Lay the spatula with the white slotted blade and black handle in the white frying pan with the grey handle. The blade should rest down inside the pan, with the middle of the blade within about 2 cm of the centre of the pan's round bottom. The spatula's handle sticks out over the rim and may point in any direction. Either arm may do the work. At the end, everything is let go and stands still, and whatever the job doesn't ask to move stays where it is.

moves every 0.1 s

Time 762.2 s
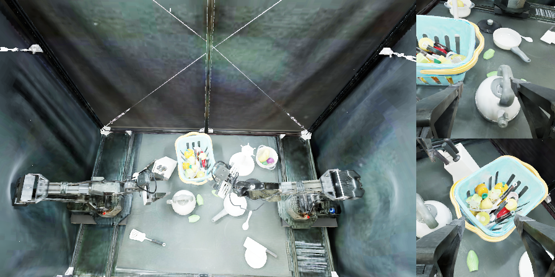C564 R507749333434555551551483584061 L461768322591538516521490403059

R493500492499498500500
R487501483498497500500
R472502465497494500500
R460501448496491501500
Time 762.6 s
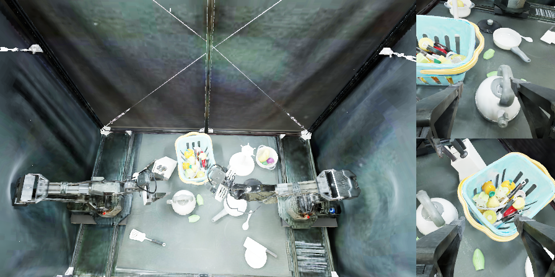C564 R502752328434558548547483586061 L461768322591538516521490403059

R454506436496489500500
R453509435496490500500
R453513435495491500473
R454516436495492500473
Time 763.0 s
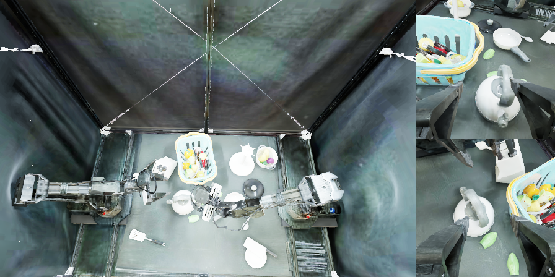C564 R487759307431562537537486592044 L461768322591538516521490403059

R455518437495493500483
R455520437495493501500
R456522439496494501500
R456523440495495501500
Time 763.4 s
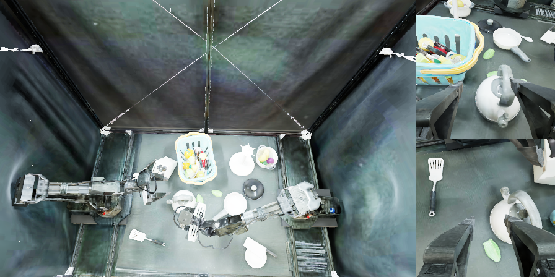C564 R472770287430565530530489595036 L461768322591538516521490403059

R458526441495496502500
R458527443494497502500
R460531449494498502500
R461532453494499503500
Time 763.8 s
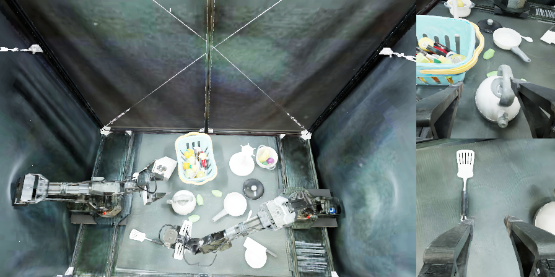C564 R458786271431568525527493596036 L461768322591538516521490403059

R468527466494501503500
R474523474494501503500
R481511484495501503500
R487502488496501503500
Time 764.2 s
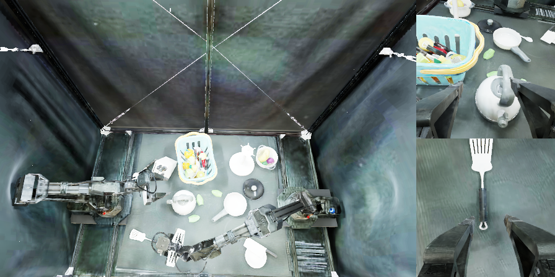C564 R451799265432570523529496596036 L461768322591538516521490403059

R491491491497501504500
R494485493498500504500
R495481493498500504500
R495481493499500504500
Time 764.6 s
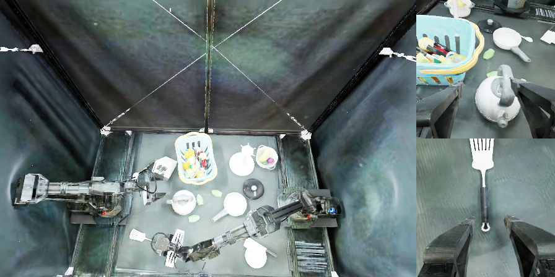C564 R451801265432570523530497595036 L461768322591538516521490403059

R495480493499500504500
R495480493498499504500
R496484494499499503500
R497486494
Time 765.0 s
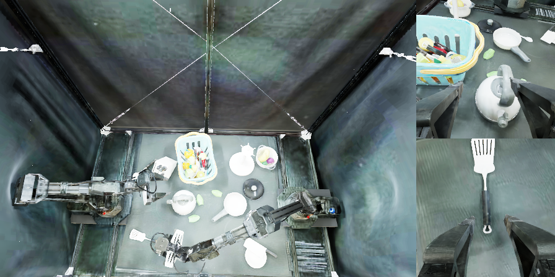C564 R450800264431569523530498595036 L461768322591538516521490403059

R498487495
R499490497
R499492500
R499494501
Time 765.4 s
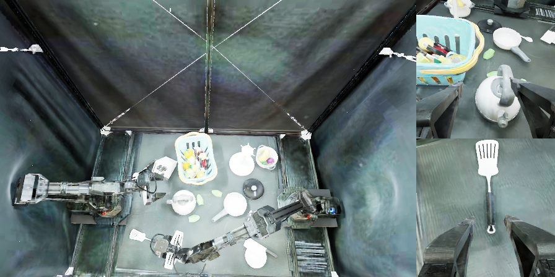C564 R449798263430568522530499596036 L461768322591538516521490403059

R500496501
R500498501
hold
hold
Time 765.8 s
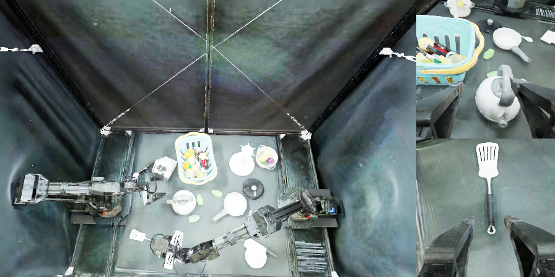C564 R449797263430568522530499596036 L461768322591538516521490403059

R500502501
R499508501
R497515502
R495523503
R493533504
R493537506
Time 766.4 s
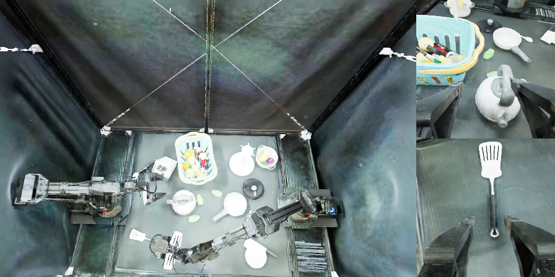C564 R448800262429567521529500596036 L461768322591538516521490403059

R494535507
R495528507
R497524507
R498519507
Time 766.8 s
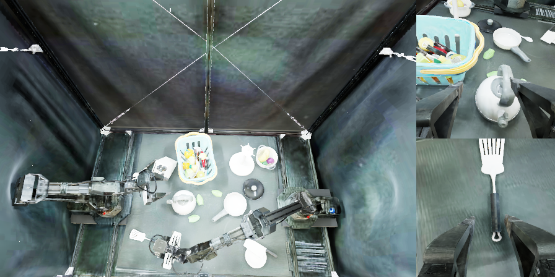C564 R446805262429567521529500596036 L461768322591538516521490403059

R499516506
R499515505
R500515506
R500511506
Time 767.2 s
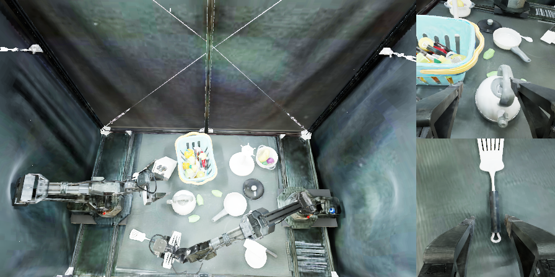C564 R446807263429567522529500596036 L461768322591538516521490403059

R500507504
R500504501
R501503500
R501500498
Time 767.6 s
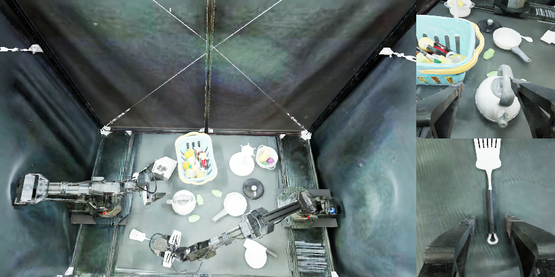C564 R446809264430568522530499596036 L461768322591538516521490403059

hold
hold
R500501499500500500480
R500502499500500500480
R500502501500500500472
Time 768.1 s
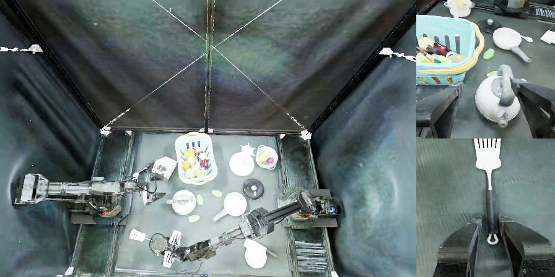C564 R446809264430568522530499595015 L461768322591538516521490403059

R500501500500500500481
R501501499500500500488
R501501500500500500488
R501501501500500499488
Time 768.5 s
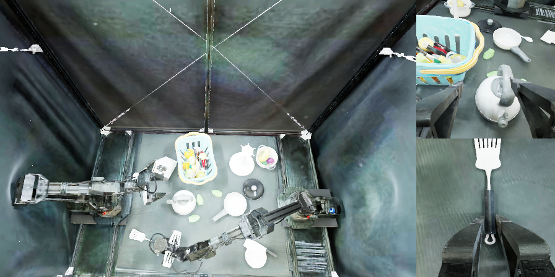C564 R446809264430568522530500595012 L461768322591538516521490403059

R501492499
R501483501
R505460498500502500490
R509437496499504501490
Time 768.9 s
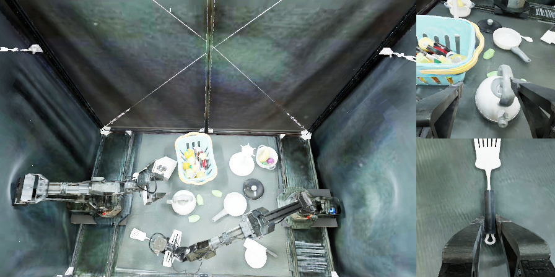C564 R447807265432569523530498595012 L461768322591538516521490403059

R523426490499510503490
R537429481499514503490
R553450472500518502490
R562466470500520500490
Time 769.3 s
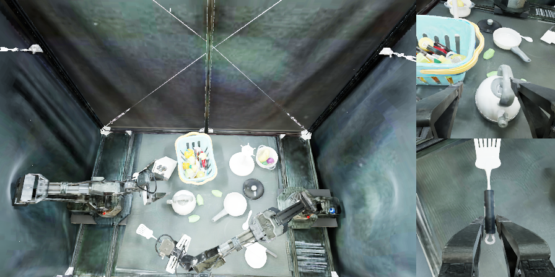C564 R460786261437568537550500587012 L461768322591538516521490403059

R567477472501522500490
R569482476501523500490
R570487482502524500490
R570488486502523501490
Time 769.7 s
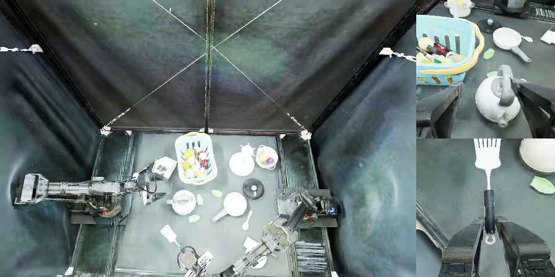C564 R483783253451568554573499568012 L461768322591538516521490403059

R571490498502523500490
R571491508501524500490
R568493523500524499490
R564494533500524499490
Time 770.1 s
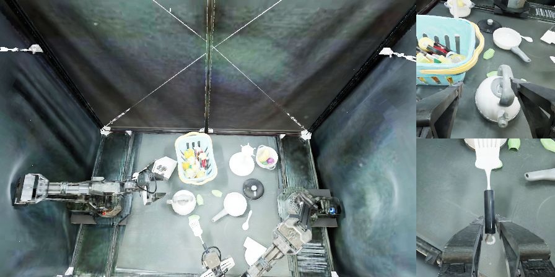C564 R506782256468568566590500543012 L461768322591538516521490403059

R558495539493523496490
R553497541487522494490
R549499545481521494490
R548502547479521494490
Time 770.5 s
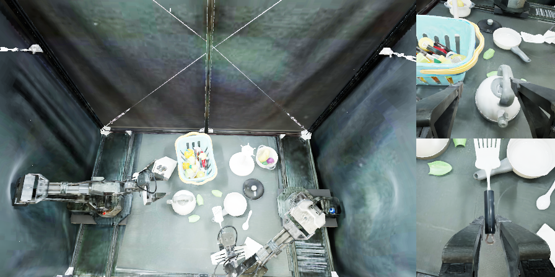C564 R524781270489580559598500519012 L461768322591538516521490403059

R545507541479516495490
R542512536481511496490
R532514526487506497490
R523515517491503498490
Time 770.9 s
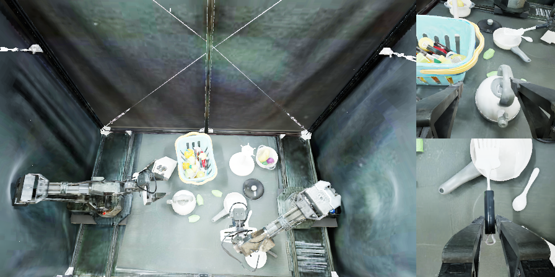C564 R535782280497591542600501505012 L461768322591538516521490403059

R514512508496501498490
R509508504
R506505503
R506505503501499497490
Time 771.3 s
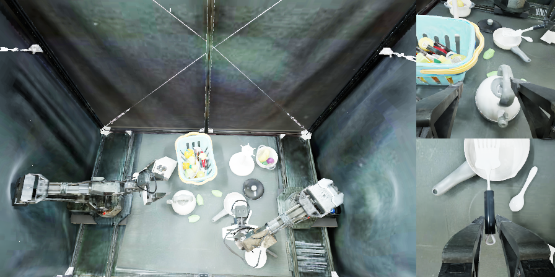C564 R537784282497592538600501505012 L461768322591538516521490403059

R505504503
R504503502
R503502502
R502501501
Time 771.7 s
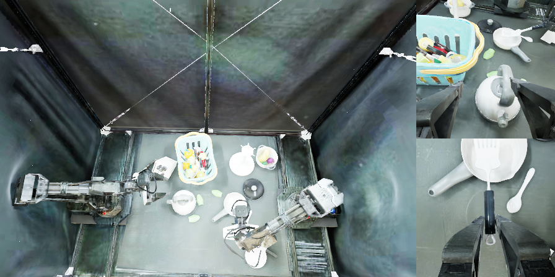C564 R538785282498592539600499505012 L461768322591538516521490403059

hold
hold
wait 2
R503508503499501500490
R506514506498501500490
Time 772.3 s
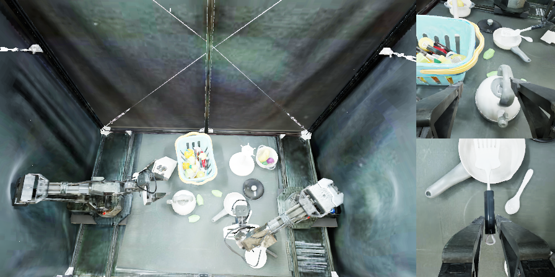C564 R539786283499592539600498505012 L461768322591538516521490403059

R506520506
R505522505
R503518502
R501514501
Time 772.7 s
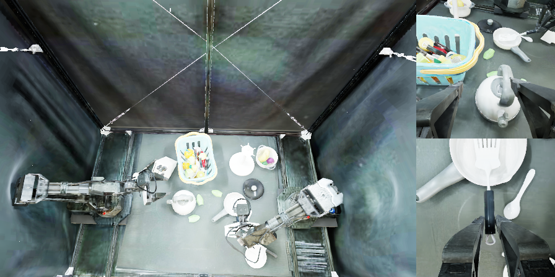C564 R541792284499593537600499505012 L461768322591538516521490403059

R500509501
R500506500
R500504501
R500503501
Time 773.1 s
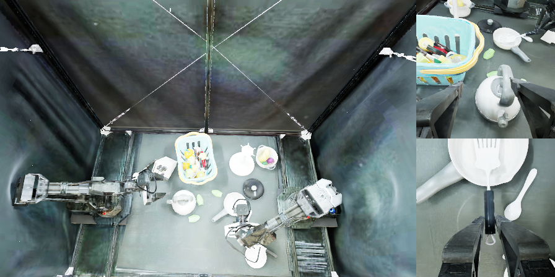C564 R541794284499593537600499505012 L461768322591538516521490403059

R500502501
hold
hold
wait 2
R500500500500500500518
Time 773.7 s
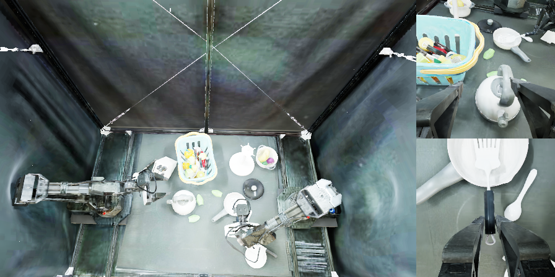C564 R541794285499593537600499505012 L461768322591538516521490403059

R500500500500500500518
R500500500500500500515
hold
hold
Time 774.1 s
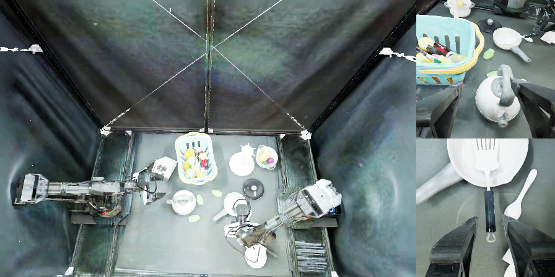C564 R541794285499593538600499505027 L461768322591538516521490403059

hold
hold
R500490498500500500515
R500480497500500500515
R499459493500499500523
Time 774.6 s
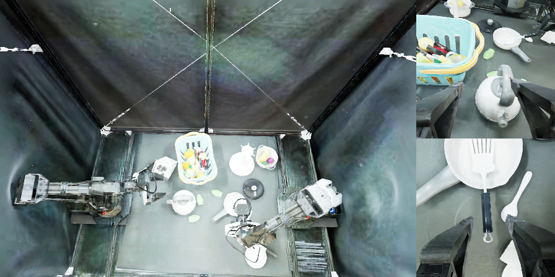C564 R542792285501592539600497504043 L461768322591538516521490403059

R497442488499499501517
R497446487498499502512
R498457488498498503500
R497474491498498502500
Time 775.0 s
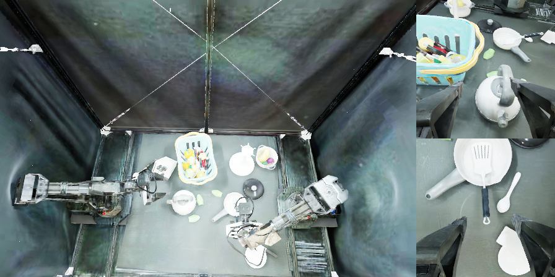C564 R542777283502592539600497503056 L461768322591538516521490403059

R497485492498498502500
R497491493498498502500
R497492493499498502500
R497492494499498502500
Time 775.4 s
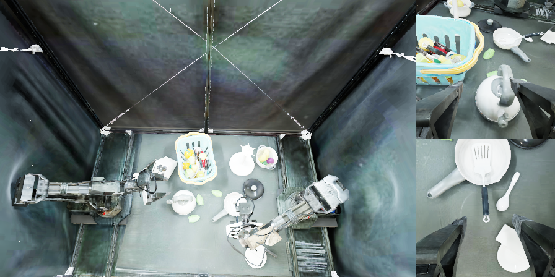C564 R542776283502592539600497503057 L461768322591538516521490403059

R497493494499498502500
R497494495
R498496497
R499498499
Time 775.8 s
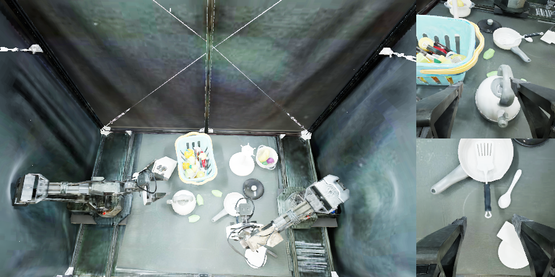C564 R541775282500593538600498505057 L461768322591538516521490403059

hold
hold
hold
hold
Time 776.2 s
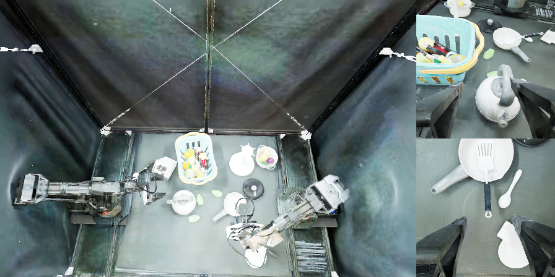C564 R541774282500593538600498505057 L461768322591538516521490403059

hold
hold
hold
hold
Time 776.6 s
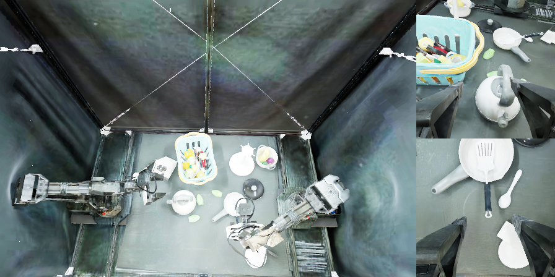C564 R541774282499593538600499505057 L461768322591538516521490403059

hold
hold
hold
hold
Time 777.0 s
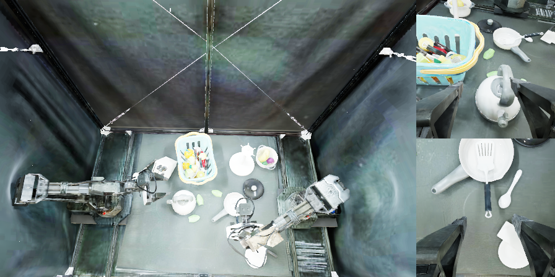C564 R541774282499593538600498505057 L461768322591538516521490403059

done
